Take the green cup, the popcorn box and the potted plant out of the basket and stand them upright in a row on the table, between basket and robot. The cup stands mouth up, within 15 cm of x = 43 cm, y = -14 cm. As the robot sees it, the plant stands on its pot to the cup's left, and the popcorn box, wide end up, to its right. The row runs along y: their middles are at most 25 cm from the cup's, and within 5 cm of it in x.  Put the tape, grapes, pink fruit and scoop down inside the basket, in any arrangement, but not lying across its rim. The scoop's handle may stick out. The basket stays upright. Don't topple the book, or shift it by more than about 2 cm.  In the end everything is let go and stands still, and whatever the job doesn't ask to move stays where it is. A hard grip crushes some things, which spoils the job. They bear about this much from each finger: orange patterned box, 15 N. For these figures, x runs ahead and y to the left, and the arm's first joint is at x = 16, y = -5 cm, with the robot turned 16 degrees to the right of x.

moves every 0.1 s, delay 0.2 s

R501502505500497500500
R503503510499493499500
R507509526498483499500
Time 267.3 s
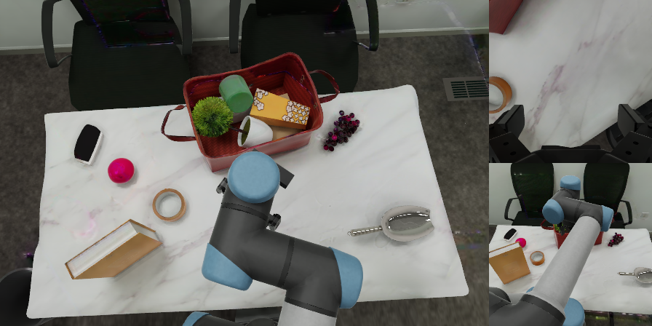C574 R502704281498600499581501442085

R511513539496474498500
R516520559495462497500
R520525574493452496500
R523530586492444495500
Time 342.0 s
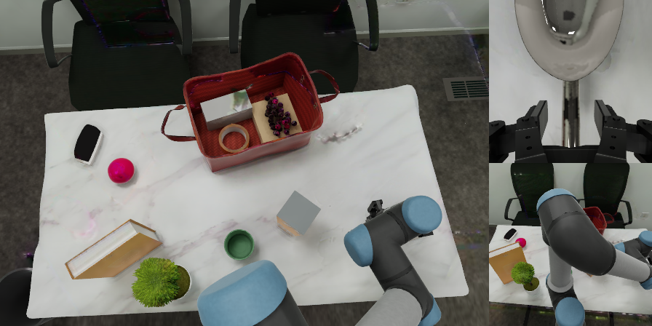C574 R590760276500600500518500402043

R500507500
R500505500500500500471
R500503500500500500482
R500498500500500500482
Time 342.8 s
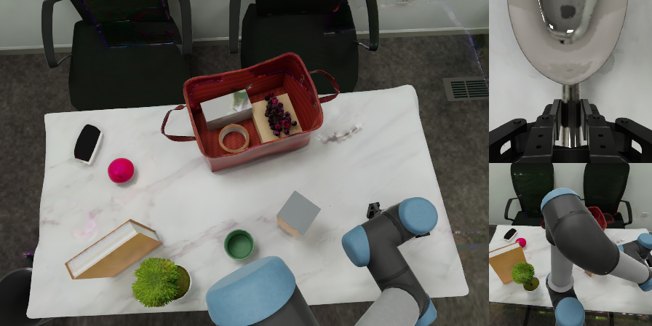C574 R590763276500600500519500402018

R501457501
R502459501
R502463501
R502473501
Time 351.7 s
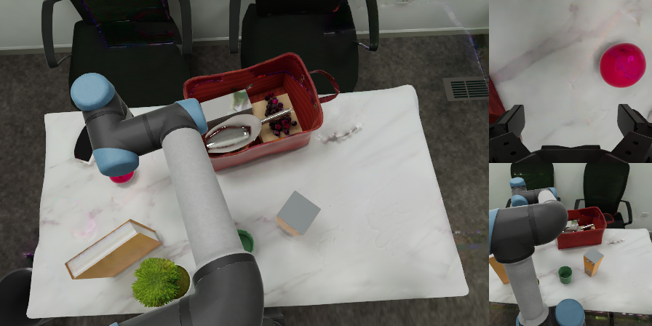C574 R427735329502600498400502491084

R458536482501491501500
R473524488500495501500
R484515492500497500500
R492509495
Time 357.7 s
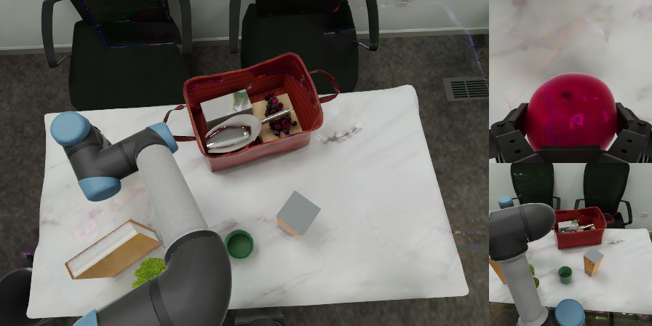C574 R408756322500600500402500478073

R502494501
R504489502500499500490
R511475506499498500490
R517461510499497500490
R527443515499495499490
R536429519499494499490
R550425523499494499490
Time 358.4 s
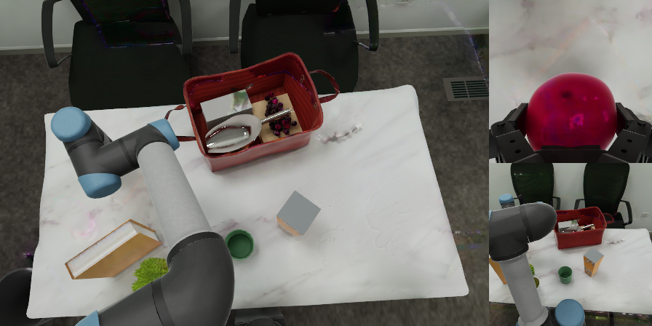C574 R410752323501600499403500477073

R562425525499495500490
R574433526500496500490
R583440527
R590450527
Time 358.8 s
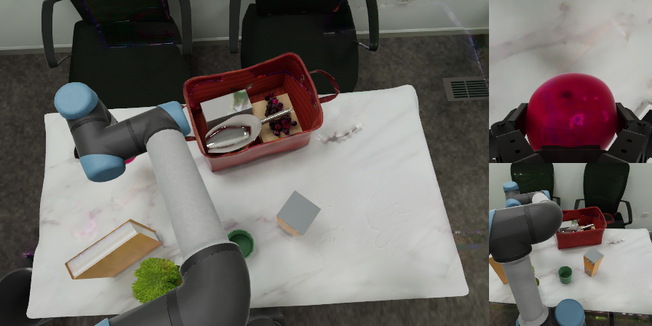C574 R421737328502600497404501472073

R594457527500499501490
R598465527
R600471526
R601483526
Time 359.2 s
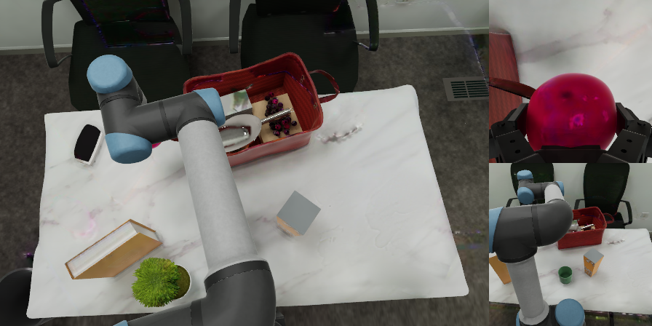C574 R442725334501600497404500470073

R602492526
R596514524
R590532521502500501490
R576552517
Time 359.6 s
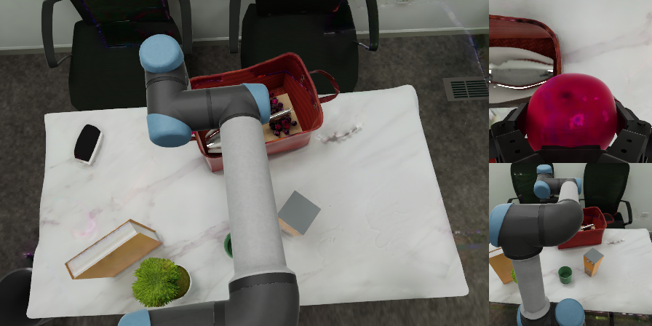C574 R466721341501600496405500470073

R563568514503500500490
R548573510
R536572508
R524564504
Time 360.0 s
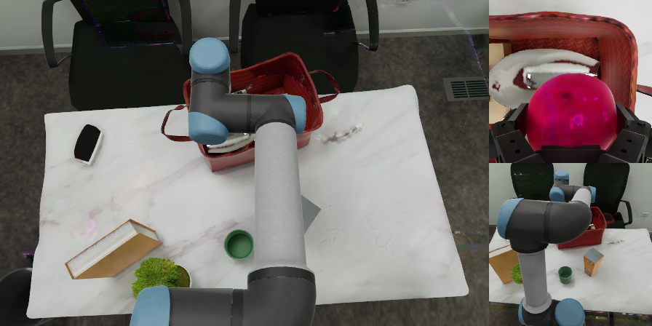C574 R485731346500600498404500470073

R515556502
R508547500
R504539500
R502532499
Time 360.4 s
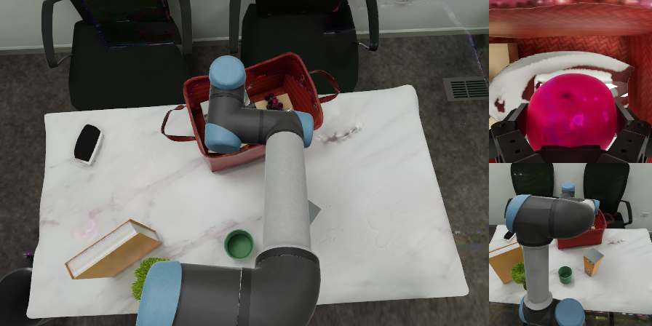C574 R492747347500600499404500470073

R501527499
R501519499
R501512499
R501507499
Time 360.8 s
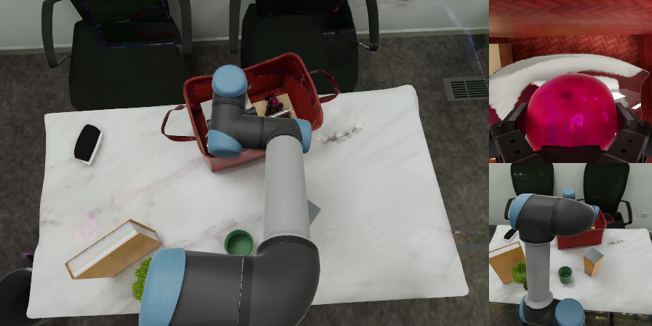C574 R493755347500600499404500470073

R501504499
R501502499
R501502499
hold
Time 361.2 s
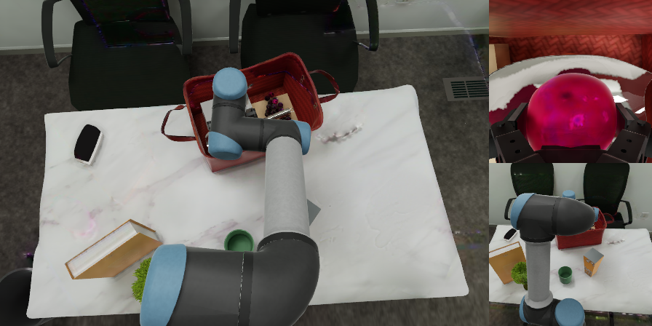C574 R493757347500600499404500470073

hold
hold
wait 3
R500500501501500501514
R500500501501500501512
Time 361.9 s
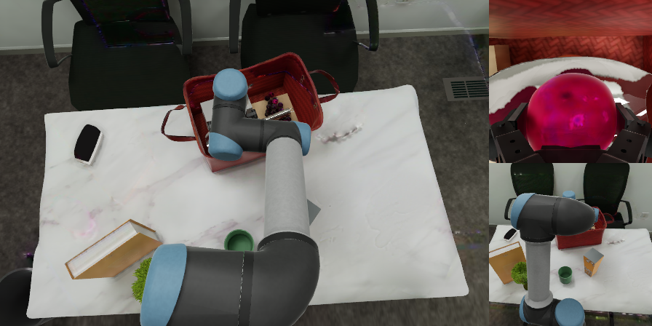C574 R493758347500600499405500470073

R499500501501500500512
R499499500500500500512
R499493500500500500509
R499487500
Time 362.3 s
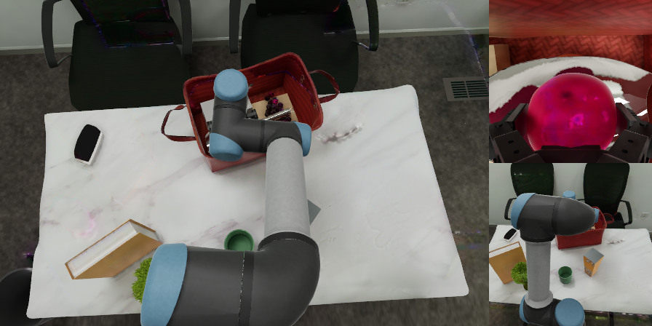C574 R493758347500600500405500470080

R499472500
R499458501
R499445501
R499436501
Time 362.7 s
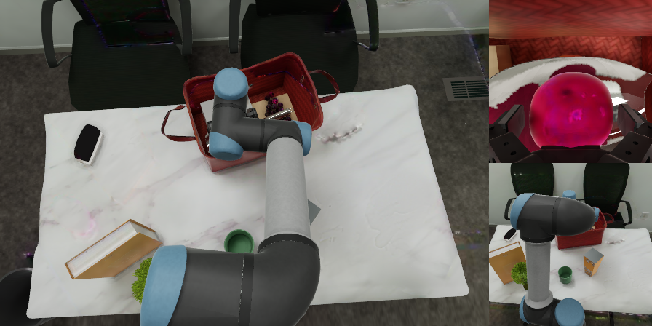C574 R493756347500600499404500470084

R499423501
R499413500
R499411500
R499413500
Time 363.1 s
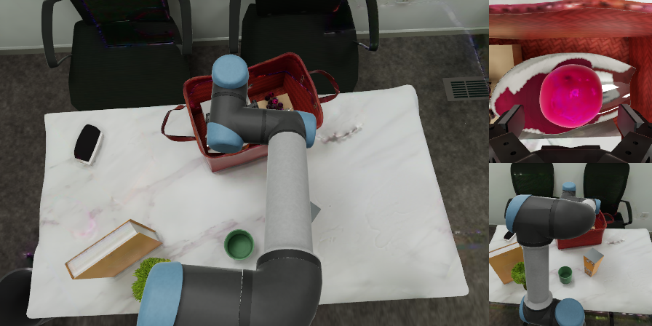C574 R493742347500600499404500470084

R499428500
R499442500
R499461499
R499475499
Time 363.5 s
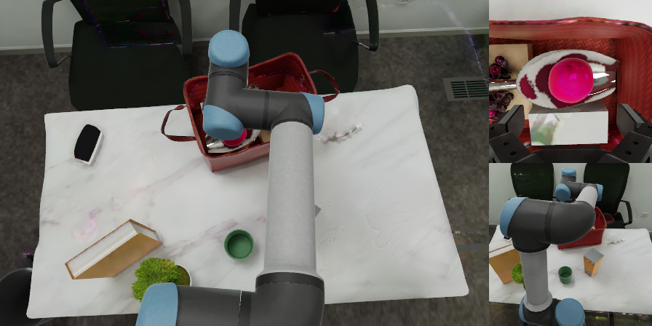C574 R493723347500600499404500470084

R499485499
R499490500
R499493500
R499495500
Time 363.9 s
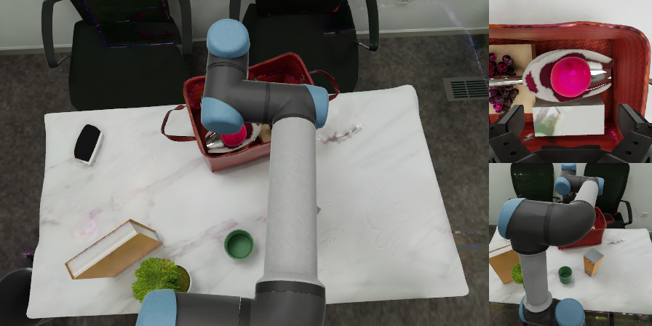C574 R493716347500600499404500470084

R499497500
hold
hold
hold
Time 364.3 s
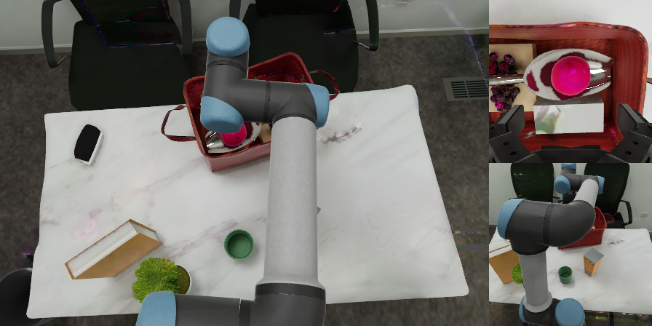C574 R493715347500600499404500470084

hold
hold
hold
hold
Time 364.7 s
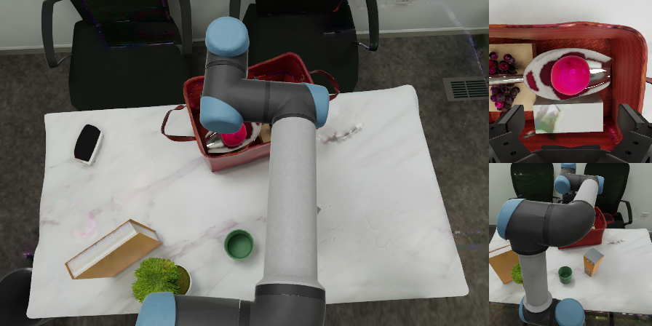C574 R493714347500600500405500470084

hold
hold
hold
hold
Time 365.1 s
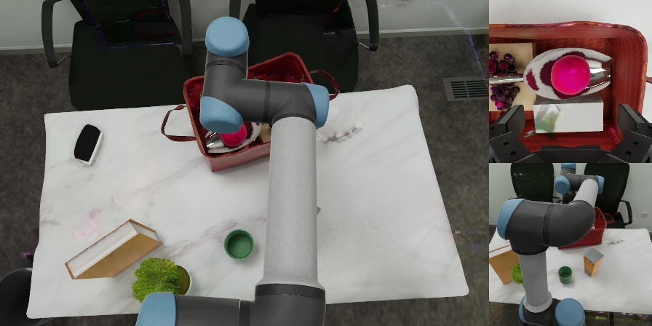C574 R493714347500600500405500470084

hold
hold
hold
hold
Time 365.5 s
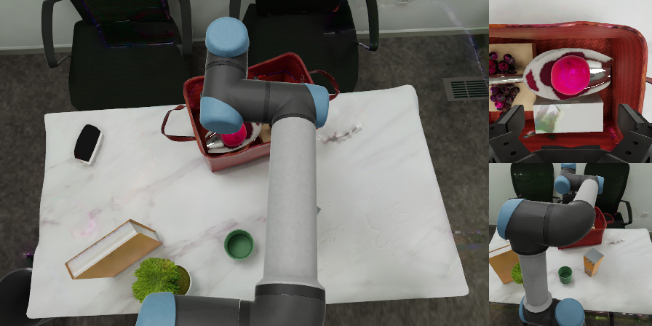C574 R493715347500600500405500470084

done
